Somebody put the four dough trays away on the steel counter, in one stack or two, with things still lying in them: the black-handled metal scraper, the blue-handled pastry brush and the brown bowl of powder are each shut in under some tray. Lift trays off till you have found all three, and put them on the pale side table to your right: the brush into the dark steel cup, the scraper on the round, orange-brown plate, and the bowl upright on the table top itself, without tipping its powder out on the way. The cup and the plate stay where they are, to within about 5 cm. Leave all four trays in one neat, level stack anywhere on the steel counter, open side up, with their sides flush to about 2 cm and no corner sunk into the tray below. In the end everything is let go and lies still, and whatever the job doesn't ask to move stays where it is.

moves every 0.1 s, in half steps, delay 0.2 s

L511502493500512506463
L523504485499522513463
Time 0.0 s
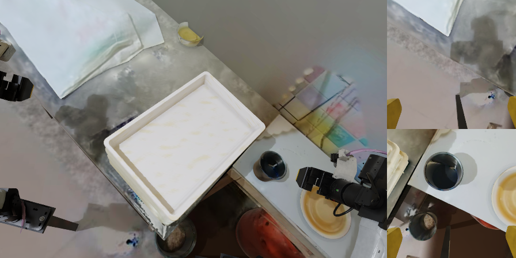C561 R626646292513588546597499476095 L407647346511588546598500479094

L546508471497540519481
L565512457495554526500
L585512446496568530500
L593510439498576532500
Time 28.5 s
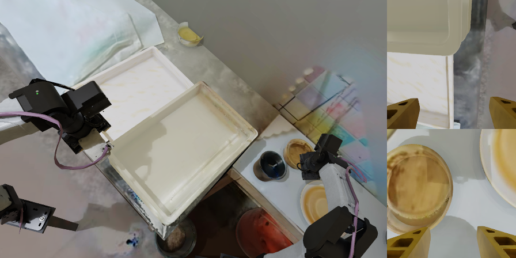C561 R659694316542588521518515403042 L467668316517597517431524431062

R417440460483392507500 L605488412508488492500
R419436462486392504500 L613494420508490485500
R424434465492396500500 L601536452507492486500
R427434466495398497500 L592572481506494484500
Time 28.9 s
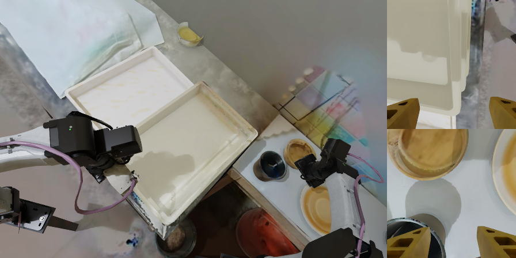C561 R648686311527592528562506422042 L486666298519597518430526433062

R434434472499410496500 L568592500503494489500
R444434478503422495500 L553596504502496493500
R459442488508444498500 L540574502500498494500
R474446495512464497500 L529554498498498494500
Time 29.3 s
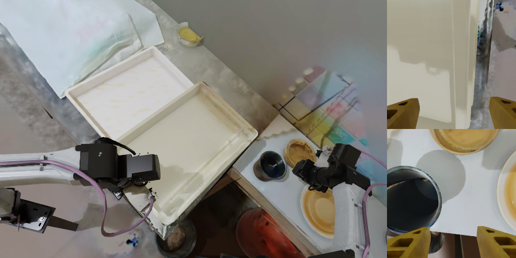C561 R640678306517593532589500454042 L495679293521596518431527433062

R484462500512478499500 L520536497
R489474507510488499500 L514528496499500496500
R490476509511492501500 L508524498
R490476509511494501500 L506522498499500502500
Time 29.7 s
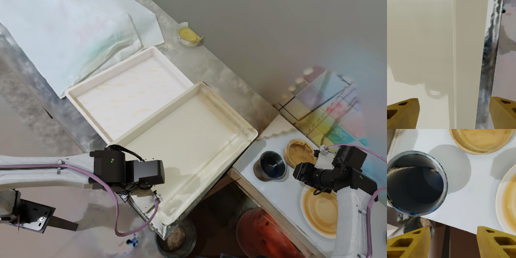C561 R639676304514593534594498465042 L498685293522596518432528432062

R490476509511494501500 L503514495496500501476
R490476509511494501500 L500506492494502502476
R490476509511494501500 L500502492496502499487
R490476509511494501500 L500500494
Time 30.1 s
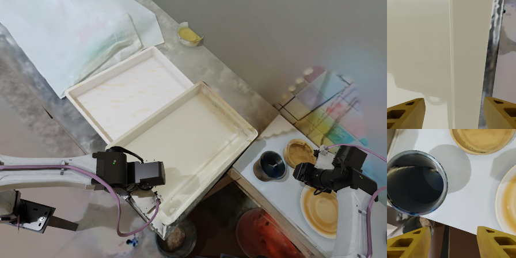C561 R639676304514593534594498465042 L498687293521596517432527432038

R490476509511494501500 L501500496
R492476508511496501500 L501500496
R493480506511496501500 L499500496
R495486503506498500500
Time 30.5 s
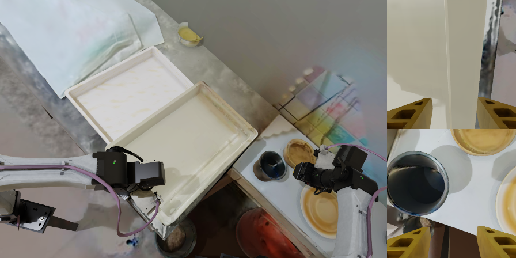C561 R638674305513593535594499466042 L498687293521596517431527432038

R497492503
R499496502
R499496502
R499496502
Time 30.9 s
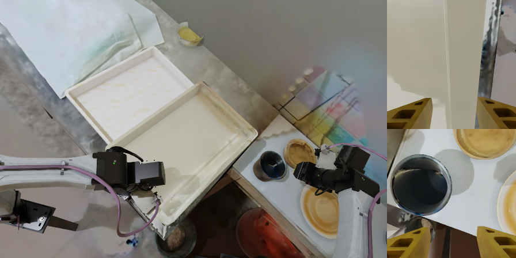C561 R638673305513592537594500467042 L498687293521596516431527432038

R499496502
R499496502
R499496502
R499496502
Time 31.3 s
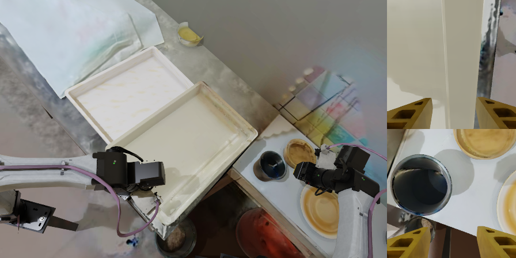C561 R638673305513592537594500467042 L498687292521596516431526432038

R501496502 L502496499
R501496502 L502496499
R501496502 L502496499
L502496501
L501496502
L501486502499498498462
L499478502499498498462
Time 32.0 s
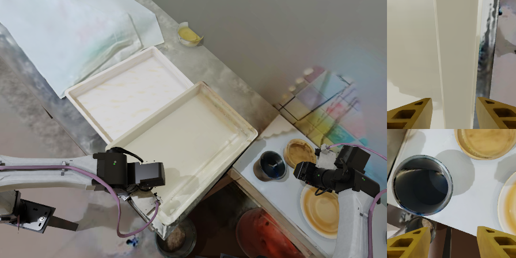C561 R637673305513592538595501467042 L498687292521597516431526432038

L498480501500498500483
L501480504501498498484
L518464512507498488484
L532448520513498478484
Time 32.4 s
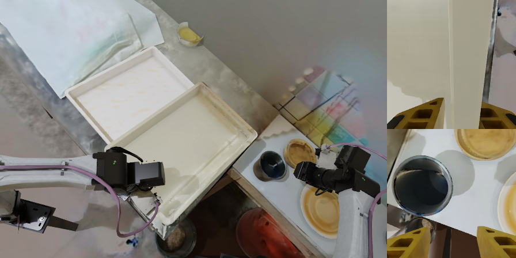C561 R638673305513592538595500467042 L498687292521597515431525432017

L543432528517496471490
L555416535521494463490
L549400536522496465490
L543386536524496465490
L539362543524500465490
L540344549525506462490
L524340574523510454490
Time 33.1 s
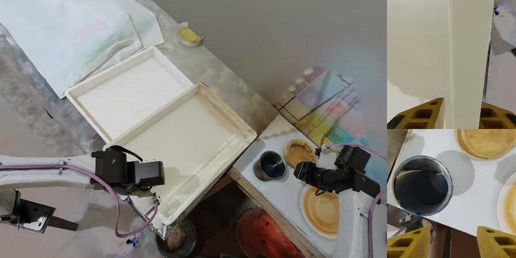C561 R638673305513592538595500467042 L496684291518597514430523432017

L512348596521512447490
L501366632528508443490
L493374651534506441490
L489392658539506444490
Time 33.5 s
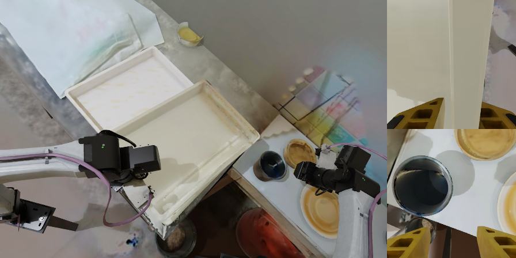C561 R638673305513592538595500467042 L490675298521597508427522435017

L492402655540510448490
L494406653543514451490
L496404654545518453490
L493404659546518454490
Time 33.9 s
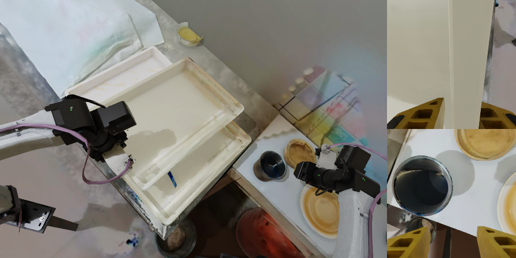C561 R638673305513592538595500467042 L476673317522597510430523432017

L493406664544518457490
L486408661543518459490
L483410660541518462490
L489412665544516463490
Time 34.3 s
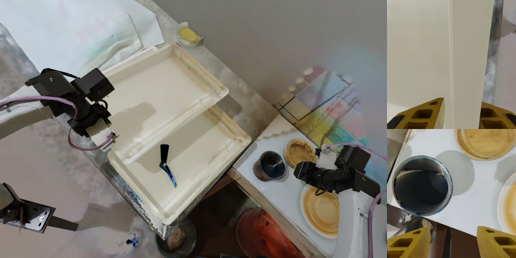C561 R638673305513592538595500467042 L462673334523597510430524432017

L492412668548516462490
L510434661551514459490
L527452654557514458490
L549466626557514458490
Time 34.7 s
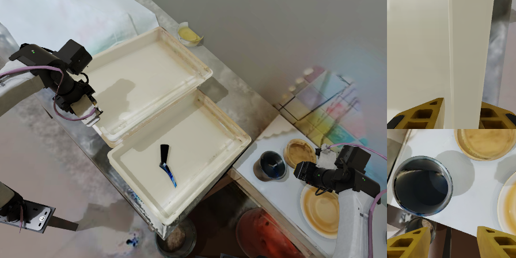C561 R638673305513592538595500467042 L450674351523597511432524431017

L562476607556514456490
L570490591551516459490
L571494586549514460490
L569490587547512460490
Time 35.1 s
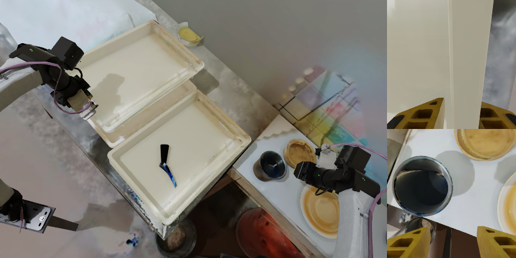C561 R638673305513592538595500467042 L447685357524596514432527432017

L570486591547510460490
L571470593547510460490
L568460591547510460490
L567450586545510461490
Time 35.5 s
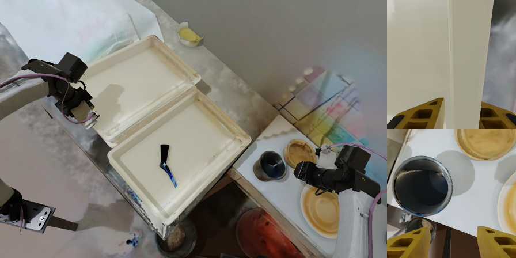C561 R638673305513592538595500467042 L446697356523597512431525432017

L564446582543510461490
L560444577540510464490
L555444574537508467490
L546456562528506474490
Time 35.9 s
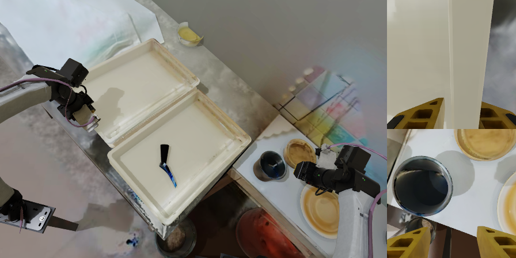C561 R638673305513592538595500467042 L446701356523596513431526432017

L534466551521506480490
L524478541517504485490
L515488533510502491490
L509494525507500494540
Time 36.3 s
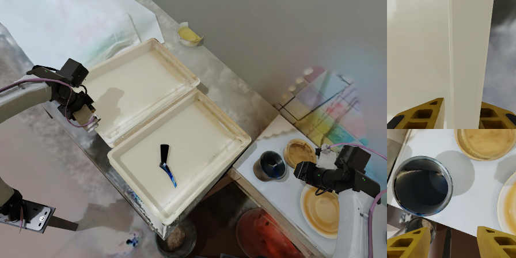C561 R638673305513592538595500467042 L446701356522597513430525433017

L503500520501498498540
L502500516502498499537
L498502509498498501507
L498502509
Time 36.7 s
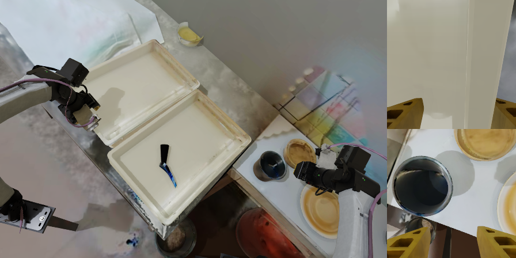C561 R638673305513592538595500467042 L446701357523596515430527434058

L498504509
L498504509
L498504509
L498502509
L498504509
L498504507
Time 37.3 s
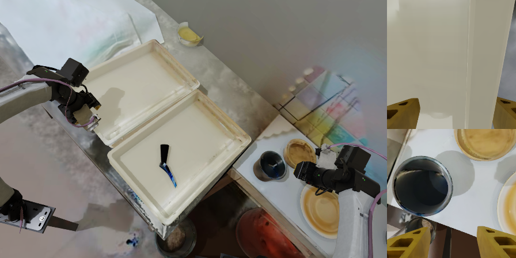C561 R638673305513592538595500467042 L446701357523596515430527434061

L497504505
L497504505
L497504505
L497504505
L495494491498504494460
L495484474501510489460
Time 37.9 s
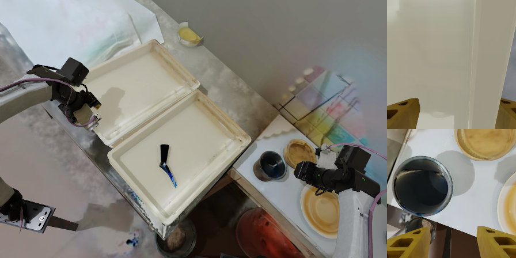C561 R638673305513592538595500467042 L447701358523596515430528434061

L497484472501510489460
L502482479504508491478
L520466505512508484483
L534448526522508475484
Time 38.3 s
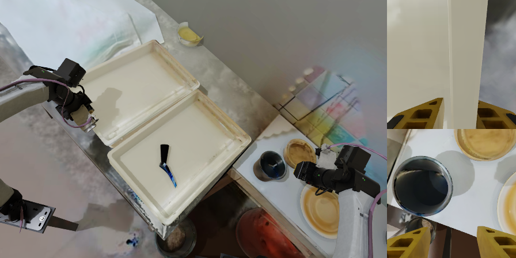C561 R638673305513592538595500467042 L445701355524596513429527434017

L543430538531510471484
L555414549538512465490
L554394546538512463490
L555376543536512463490
L559360548534508464490
L566350559534502464490
L580366596546500463490
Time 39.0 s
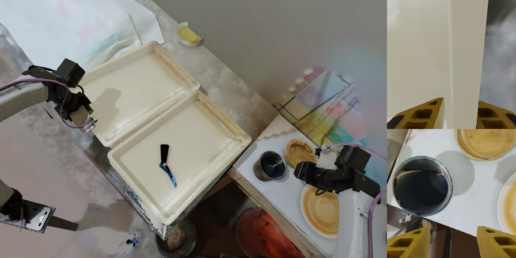C561 R638673305513592538595500467042 L444699354523597510429524434017

L591390631557498460490
L584434618554500463490
L571466595547504467490
L558464576544506470490
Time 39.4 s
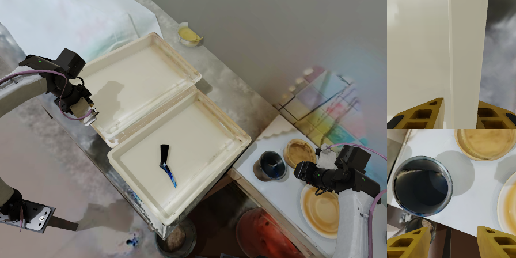C561 R638673305513592538595500467042 L447694360525596514432528432017

L550458569544508470490
L550450571544508470490
L552444577547508469490
L547446568542508472490
